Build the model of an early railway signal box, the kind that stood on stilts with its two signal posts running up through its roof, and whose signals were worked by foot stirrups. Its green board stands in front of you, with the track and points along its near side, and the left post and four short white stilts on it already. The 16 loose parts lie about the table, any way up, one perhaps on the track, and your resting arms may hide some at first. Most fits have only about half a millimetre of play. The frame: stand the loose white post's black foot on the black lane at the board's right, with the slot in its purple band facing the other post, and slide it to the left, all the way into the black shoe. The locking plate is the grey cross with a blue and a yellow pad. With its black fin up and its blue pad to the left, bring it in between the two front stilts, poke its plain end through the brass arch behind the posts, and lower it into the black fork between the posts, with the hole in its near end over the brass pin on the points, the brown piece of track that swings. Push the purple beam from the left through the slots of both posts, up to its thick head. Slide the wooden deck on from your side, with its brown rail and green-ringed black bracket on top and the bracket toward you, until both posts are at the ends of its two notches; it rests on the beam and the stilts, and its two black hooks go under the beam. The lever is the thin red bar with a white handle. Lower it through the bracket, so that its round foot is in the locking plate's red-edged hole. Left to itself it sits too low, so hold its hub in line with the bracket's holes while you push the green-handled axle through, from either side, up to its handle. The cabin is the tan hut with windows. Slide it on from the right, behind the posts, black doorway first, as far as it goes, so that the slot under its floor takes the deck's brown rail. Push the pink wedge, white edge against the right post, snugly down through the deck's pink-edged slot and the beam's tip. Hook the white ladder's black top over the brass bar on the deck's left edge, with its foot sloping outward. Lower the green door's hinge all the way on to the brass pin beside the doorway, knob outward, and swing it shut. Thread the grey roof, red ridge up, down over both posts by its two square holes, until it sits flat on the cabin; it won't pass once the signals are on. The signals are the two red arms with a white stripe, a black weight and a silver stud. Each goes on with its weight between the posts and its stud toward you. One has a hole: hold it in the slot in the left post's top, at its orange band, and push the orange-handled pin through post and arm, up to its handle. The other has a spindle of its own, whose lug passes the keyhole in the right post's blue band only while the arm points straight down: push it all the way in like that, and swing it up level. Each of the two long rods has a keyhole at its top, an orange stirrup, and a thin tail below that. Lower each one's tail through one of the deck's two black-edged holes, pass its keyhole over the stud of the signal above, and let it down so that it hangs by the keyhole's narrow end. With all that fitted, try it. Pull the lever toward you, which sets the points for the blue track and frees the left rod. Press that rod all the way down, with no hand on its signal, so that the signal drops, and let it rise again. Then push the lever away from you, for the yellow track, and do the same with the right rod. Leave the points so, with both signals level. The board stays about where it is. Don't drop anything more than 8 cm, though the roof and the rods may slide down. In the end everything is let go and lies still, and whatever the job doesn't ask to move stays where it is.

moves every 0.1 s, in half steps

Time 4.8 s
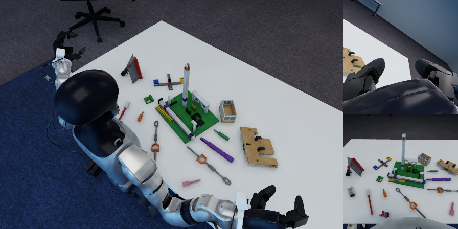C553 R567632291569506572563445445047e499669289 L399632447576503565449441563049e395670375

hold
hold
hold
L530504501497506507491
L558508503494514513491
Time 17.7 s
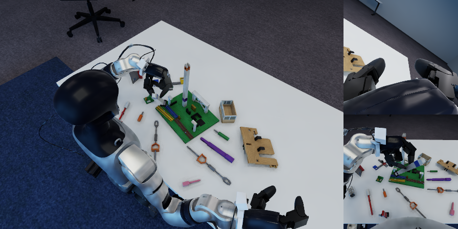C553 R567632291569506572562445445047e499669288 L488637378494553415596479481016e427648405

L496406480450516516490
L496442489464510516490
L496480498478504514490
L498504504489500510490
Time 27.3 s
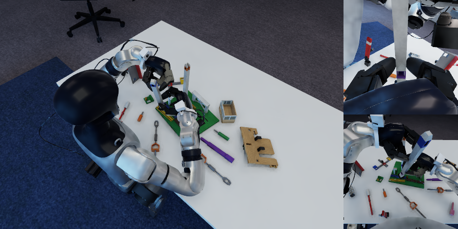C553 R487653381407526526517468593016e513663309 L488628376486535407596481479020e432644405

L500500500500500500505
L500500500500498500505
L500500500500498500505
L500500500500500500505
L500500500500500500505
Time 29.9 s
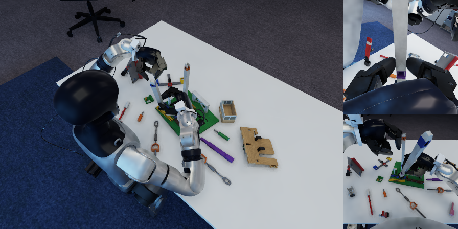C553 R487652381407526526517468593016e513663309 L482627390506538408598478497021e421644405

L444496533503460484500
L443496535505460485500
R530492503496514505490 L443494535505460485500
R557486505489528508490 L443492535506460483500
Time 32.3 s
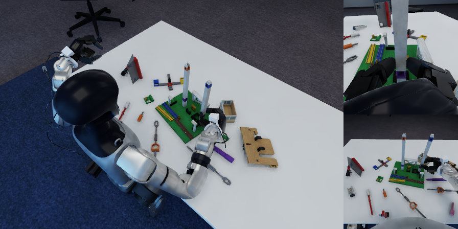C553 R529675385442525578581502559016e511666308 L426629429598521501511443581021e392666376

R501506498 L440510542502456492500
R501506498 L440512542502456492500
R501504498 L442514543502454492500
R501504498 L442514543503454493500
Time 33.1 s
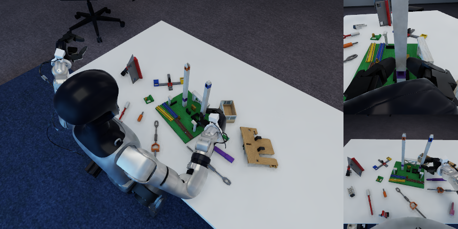C553 R529675385442526578581502559016e511666308 L405631442587506550463440571021e396670375

L481510517498482499500
L487510514499486502500
L488510512497486501500
L488510512497488501500
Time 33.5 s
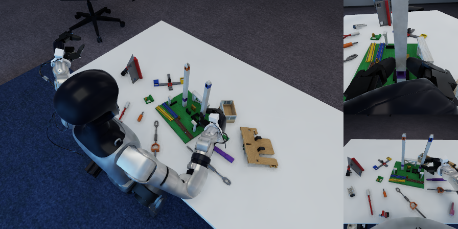C553 R529675385442526578581502559016e511666308 L402631445581504558455440567021e397671376

L490510511497488501500
L490512511497490501500
L490510511499490502500
L490510511499490502500
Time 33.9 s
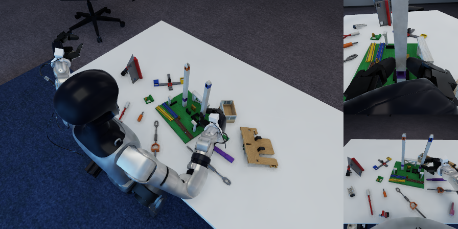C553 R529675385442526578581502559016e511666308 L399631447577502563449441563021e398671377

L495508506498492504500
L501508503498496504500
L504506500
L504506500
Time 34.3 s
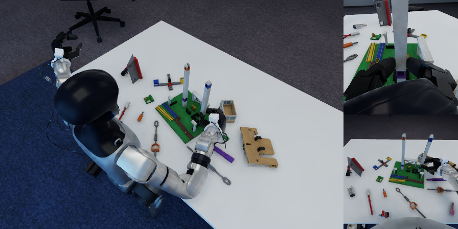C553 R529676385442526578581502559016e511666308 L398632447576501565447441562021e398671377

L504506500497500505500
L504506500497500505500
L504504500
L504500497
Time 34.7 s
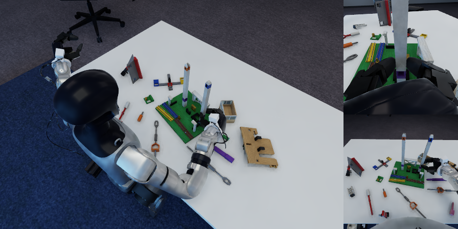C553 R529676385442526578581502559016e511666308 L398632447576502565448441562021e398671377

L503500499
hold
hold
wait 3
R500502500497500501490
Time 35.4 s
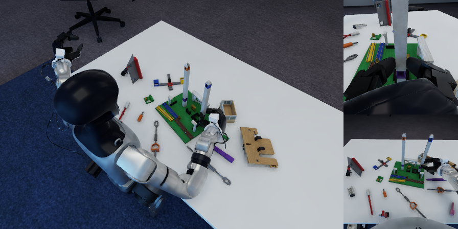C553 R529676385442526578581502559016e511666308 L399632447576503565449441562021e398671377

R497506501
R496510503
R494506508
R492504512
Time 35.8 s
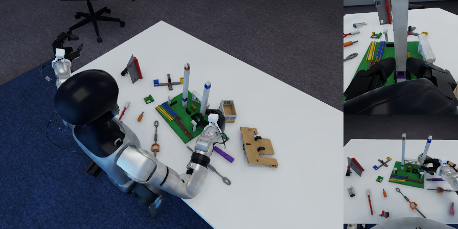C553 R529677385442527577580504559016e511666308 L399633447576503565449441562021e398671377

R490500515
R490498515
R494498513
R497498507
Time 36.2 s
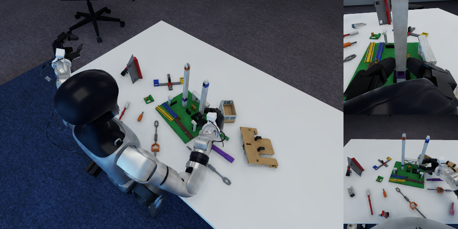C553 R528677387442527577581503559016e511666309 L399633447576503565449441562021e398671377

R497498505
R498498504
R496498505
R498498504
R498498504
hold
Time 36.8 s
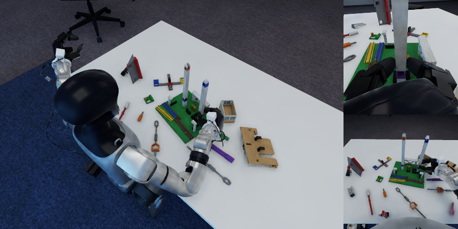C553 R528677387442527577581503559016e511666310 L399633447576503565449441562021e398671377

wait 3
R503500495
R507500490
R509500486
R512500484
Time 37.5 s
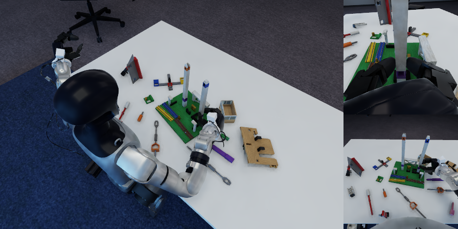C553 R528677386442527577580503560016e511666309 L399633447576503565449441562021e398671377

R510500489
R508500493
R504502495
R504500495
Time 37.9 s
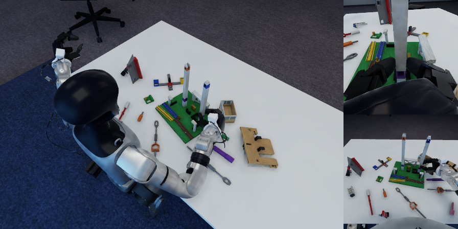C553 R529677386442527577580503560016e511666308 L399633447576503565449441562021e398671377

R504500495
R504500495
R504500497
hold
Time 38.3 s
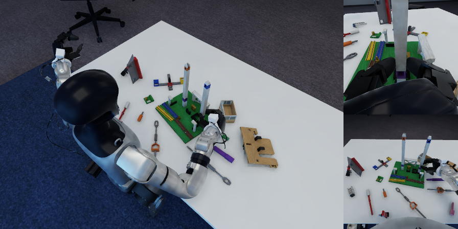C553 R529677385442527577580503559016e511666308 L399633447576503565449441562021e398671377

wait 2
R501500498501500503490
R501500498503502504490
R496500503
R493500510
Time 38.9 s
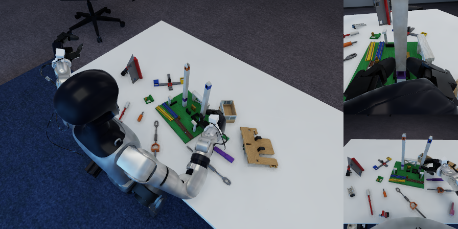C553 R529677385443525578581504558016e511666308 L399633447576503565449441562021e398671377

R489500515
R486498515
R490498513
R492498507
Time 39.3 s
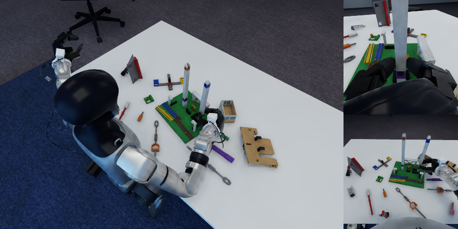C553 R528677387443525578581504558016e511667309 L399633447576503565449441562021e398671377

R493498506
R494498504
R494498504
R494498504
R496498503
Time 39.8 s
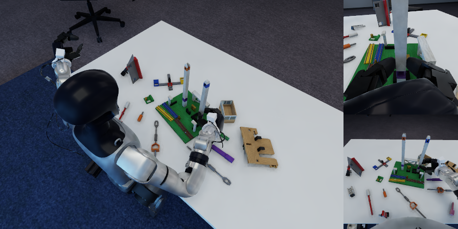C553 R528677387443525578581504558016e511667309 L399633447576503565449441562021e398671377

R496498503
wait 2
R502500496
R506500492
R508500488
R512500484
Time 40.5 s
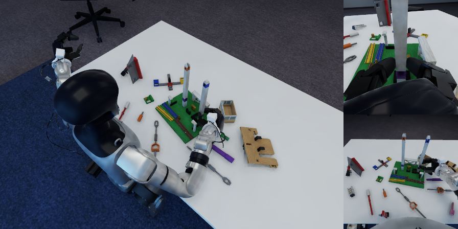C553 R528677386442525578581504559016e511667309 L399633447576503565449441562021e398671377

R510500487
R509502491
R507502494
R507502494
R507502494
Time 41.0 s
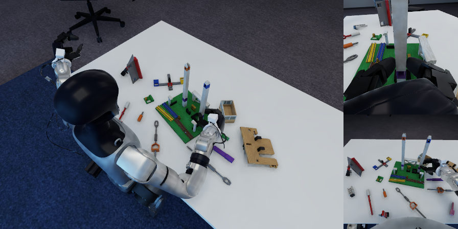C553 R528677386442525577580503559016e511666308 L399633447576503565449441562021e398671377

R507502494
R506502496
R504502497
R503502499
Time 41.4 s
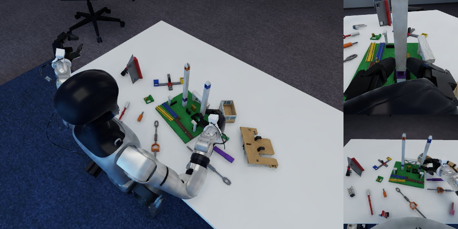C553 R529677385442525578581504559016e511666308 L399633447576503565449441562021e398671377

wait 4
R502498501
R502496501502500501490
R497496505
R493496510
R489498515
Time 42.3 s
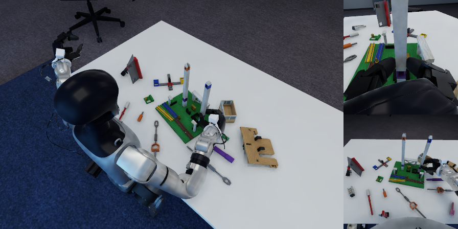C553 R529677386443524578581504558016e511667308 L399633447576503565449441562021e398671377

R488498516
R490500513
R492498507
R496498505
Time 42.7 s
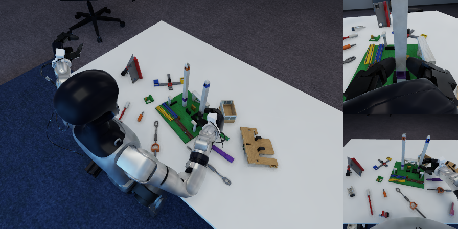C553 R528677387443524578581504558016e510667309 L399633447576503565449441562021e398671377

R496496505
R496496505
R496498505
R496498503
R496496503
R497498501
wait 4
R499498502
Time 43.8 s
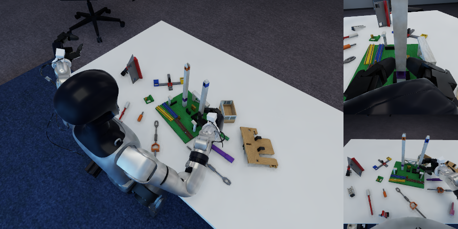C553 R528677387443524578581504558016e510667310 L399633447576503565449441562021e398671377

R494498508
R491500514
R492500512
R493500510
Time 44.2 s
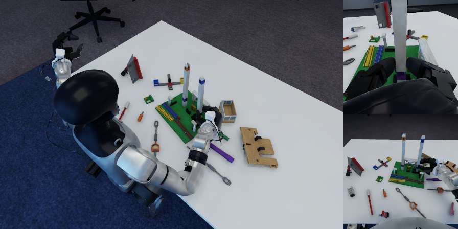C553 R526677389442524578581504559016e510667311 L399633447576503565449441562021e398671377

R493500510
R491500514
R489500515
R492500512
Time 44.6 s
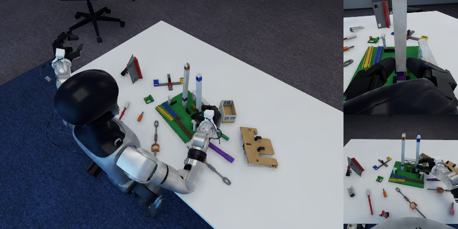C553 R525677391443524579581504558016e510668312 L399633447576503565449441562021e398671377

R492500507
R494500504
R496500505
R494500504
R496500505
R496500505
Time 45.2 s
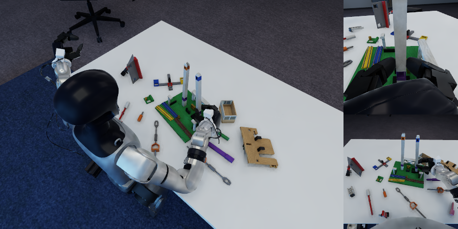C553 R525677391443525579582503558016e510668313 L399633447576503565449441562021e398671377

R496500503
hold
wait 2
R501500498505498503490
R503500495508498506490
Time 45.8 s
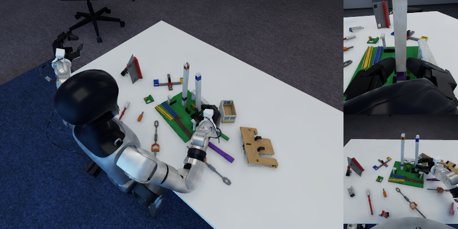C553 R525677391443523579581503558016e510668313 L399633447576503565449441562021e398671377

R504500491510498507490
R508500488510500507490
R508500488509500509490
R509500486511500510490
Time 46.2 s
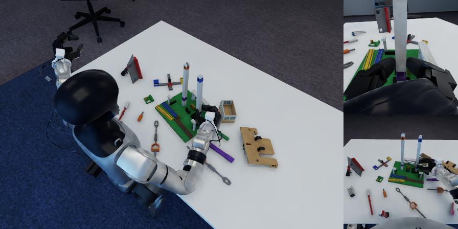C553 R526677390441517579581503559016e509669312 L399633447576503565449441562021e398671377

R508500488507500508490
R506500492
R505500494
R505500494
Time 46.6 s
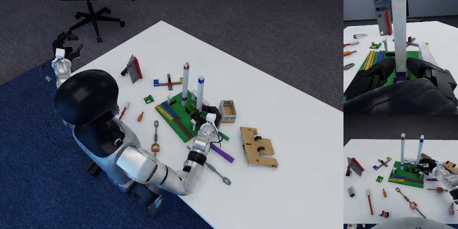C553 R526677390440513579580504560016e508669311 L399633447576503565449441562021e398671377

R505500494
R505500494
R505500494
R506500496
R506500496
